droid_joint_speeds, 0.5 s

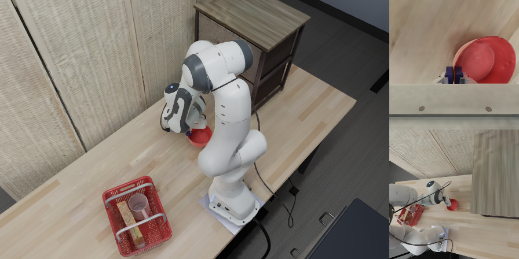R joints -18 11 2 -158 -25 158 -71, 328 -96 61, -19 -11 -98, -80 -56 22, 3. Camera -330 514 1315, 42 -41 -81, -70 -71 0

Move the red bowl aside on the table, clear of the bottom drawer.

[0.15, 0.21, 0.02, 0.14, -0.12, 0.05, 0.16, 1.00]
